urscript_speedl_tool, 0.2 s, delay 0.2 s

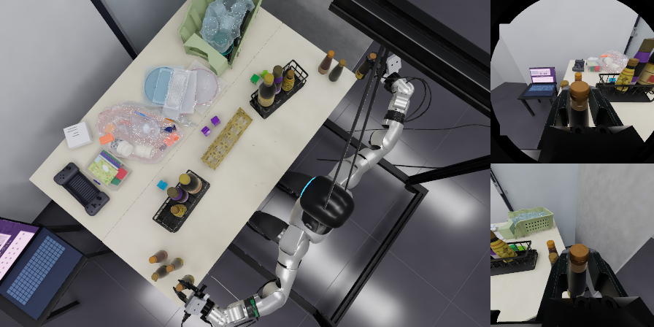R 444 1186 576, -53 19 83, 84 -2 54, 24. L -226 1211 -214, -83 10 55, 56 0 83, 24. Camera 1410, 0 99 16, 100 0 0

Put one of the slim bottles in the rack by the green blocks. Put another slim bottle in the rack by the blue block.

speedl(in_tool([-0.003, 0.002, 0.000, -0.02, -0.01, 0.00]), a=5) # right
rq_move(255) # right
speedl(in_tool([-0.003, 0.000, 0.000, 0.00, -0.02, 0.02]), a=5) # left
rq_move(255) # left
